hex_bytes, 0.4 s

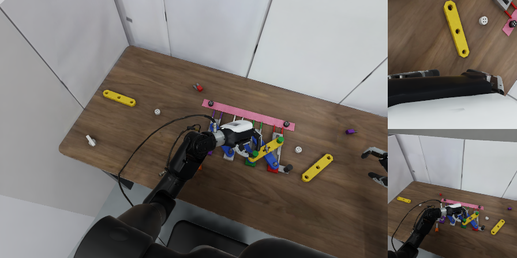R 536 672 206, -25 94 24, -26 -31 91, 43, tips -48 127 170, -44 186 167, -39 122 101, -55 121 97, -76 122 92. L 207 733 273, 55 63 -55, 76 -11 63, 17, tips 28 138 174, 26 172 173, 27 120 107, 46 120 106, 67 124 106. Camera 807, 0 90 44, 100 0 0

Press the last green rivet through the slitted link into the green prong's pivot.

8008008008008008008C080080080080080080080080080080080080080080080083E80882B800800800FFF800800800800800800800800800800800800800800800
